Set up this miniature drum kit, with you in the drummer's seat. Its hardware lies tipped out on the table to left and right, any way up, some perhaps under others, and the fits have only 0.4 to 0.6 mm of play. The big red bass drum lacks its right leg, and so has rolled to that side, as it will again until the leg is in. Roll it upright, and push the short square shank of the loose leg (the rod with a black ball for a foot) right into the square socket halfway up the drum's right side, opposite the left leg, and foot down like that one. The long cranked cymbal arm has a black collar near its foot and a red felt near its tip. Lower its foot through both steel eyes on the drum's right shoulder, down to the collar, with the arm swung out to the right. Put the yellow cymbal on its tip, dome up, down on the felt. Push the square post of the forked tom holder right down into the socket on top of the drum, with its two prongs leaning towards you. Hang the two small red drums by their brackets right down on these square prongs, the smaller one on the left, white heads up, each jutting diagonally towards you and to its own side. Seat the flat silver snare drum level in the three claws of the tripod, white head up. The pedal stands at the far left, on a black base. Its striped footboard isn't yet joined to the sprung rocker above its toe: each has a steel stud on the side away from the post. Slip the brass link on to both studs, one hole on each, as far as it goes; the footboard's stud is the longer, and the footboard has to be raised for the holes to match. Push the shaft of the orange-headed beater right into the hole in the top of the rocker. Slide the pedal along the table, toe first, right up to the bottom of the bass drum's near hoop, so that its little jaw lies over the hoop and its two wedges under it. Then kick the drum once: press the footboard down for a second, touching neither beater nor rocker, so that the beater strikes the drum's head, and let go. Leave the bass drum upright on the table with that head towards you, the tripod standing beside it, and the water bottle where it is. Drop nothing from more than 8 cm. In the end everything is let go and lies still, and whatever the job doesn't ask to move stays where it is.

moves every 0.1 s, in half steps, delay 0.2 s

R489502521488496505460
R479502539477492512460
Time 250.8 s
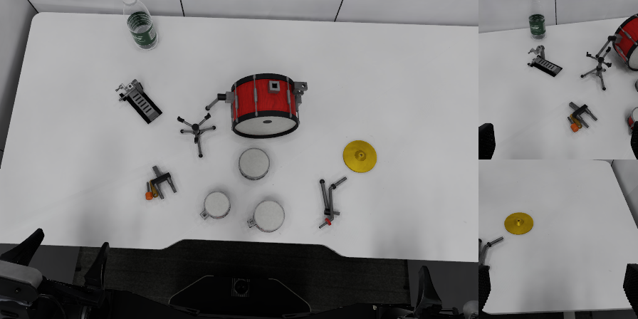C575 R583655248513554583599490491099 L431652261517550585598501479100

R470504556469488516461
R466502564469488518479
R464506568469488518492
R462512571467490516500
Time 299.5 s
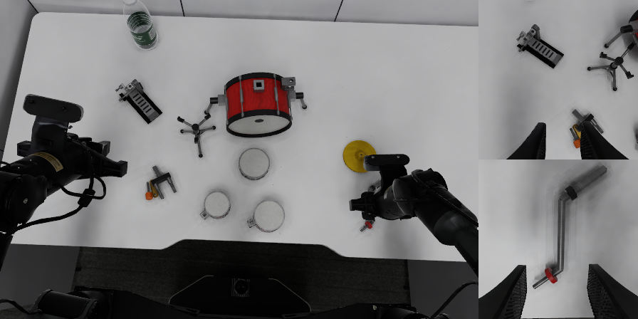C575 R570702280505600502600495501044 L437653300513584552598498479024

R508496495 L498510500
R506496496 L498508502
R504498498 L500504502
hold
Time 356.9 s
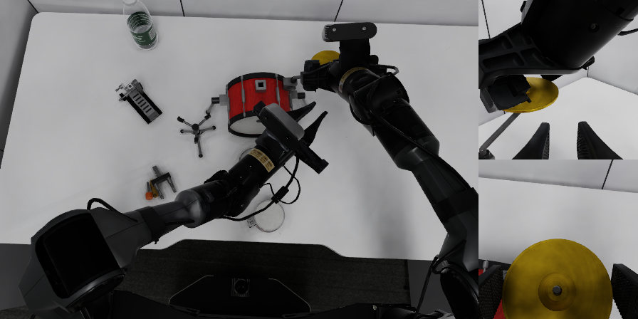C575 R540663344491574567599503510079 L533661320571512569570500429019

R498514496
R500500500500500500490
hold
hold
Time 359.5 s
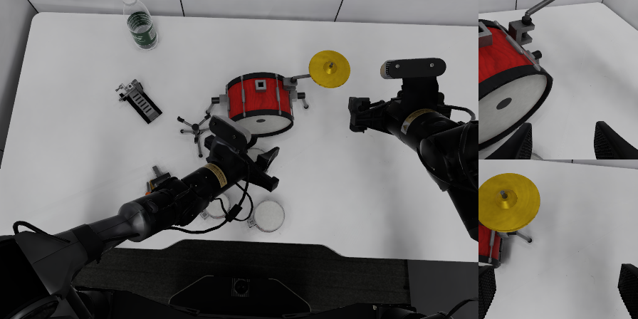C575 R558650318494577563600501508091 L509678308564553556575471441044

R533502418492498501500 L465546492471488512500
R529504422492498501500 L468542494473488512500
R525506420492496503500 L468538496473486510500
R523508416492496503500 L466538496473484510500
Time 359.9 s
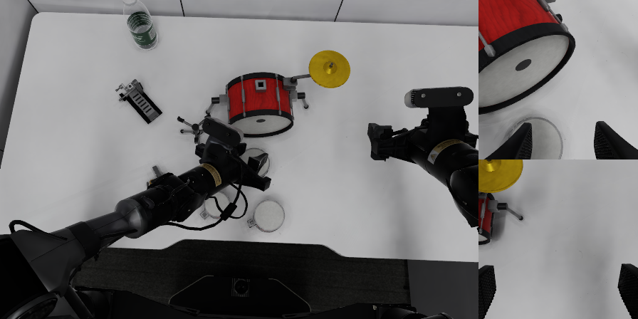C575 R565650306495579561600501508091 L504685306557565550580468450044

R519508419492496503500 L466538496473484512500
R510506445494496502500 L458544495471480514500
R502504472 L448548495469476518500
R497504490 L438550496467472522500
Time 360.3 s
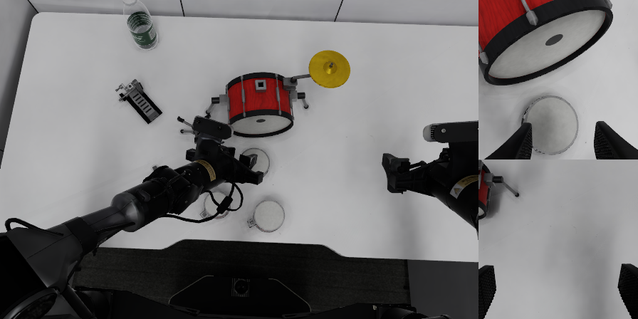C575 R569650293494581558600501509091 L499689306550574545586465463044

R498502494 L433550494467472524500
R498502494 L430546495469470524500
R498502496 L427542493471470524500
R498502496 L425536493474468526500
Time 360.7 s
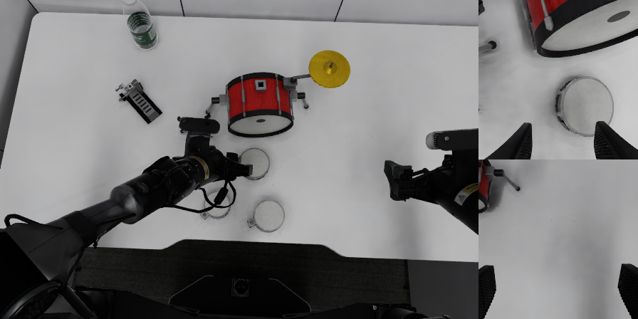C575 R569650291493582557599502510091 L489695305536585538593469483044

L423534493474466526500
L419530493476466528500
L419526491478466527500
L417522489480464527500
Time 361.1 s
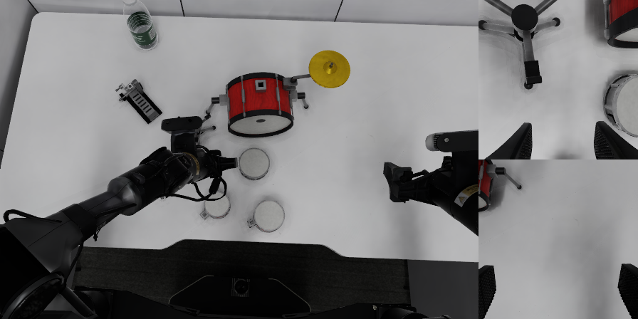C575 R569651291492582557599502510091 L478699305519594530598479504044

L417518489480464529500
L421514489484466527500
L429510489486470525500
L439508490487474523500
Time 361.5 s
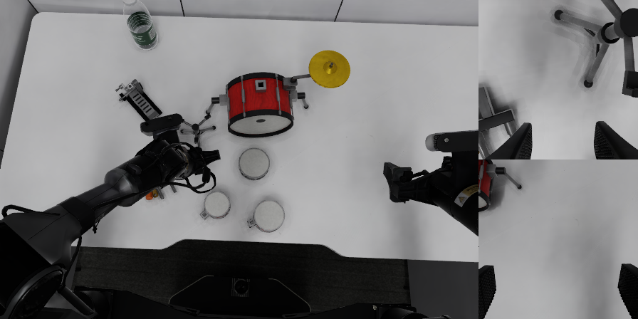C575 R569651291492582557599502510091 L466701304501597523596493525044

L459508493491484517500
L465506492493488514500
L468506494495488514500
L468506494495488514500
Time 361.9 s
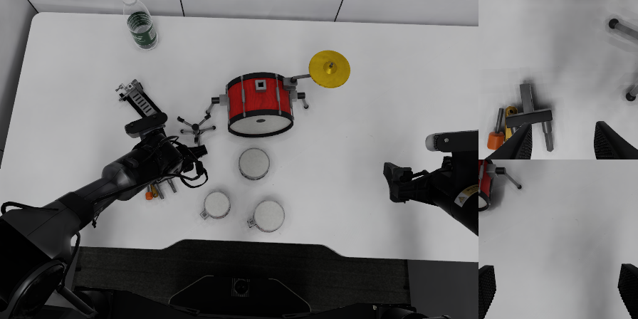C575 R569651291492582557599502510091 L459701303490598517592503538044

L468506494495488512500
L468506494495490512500
L470506494493490512500
L472506494493490512500
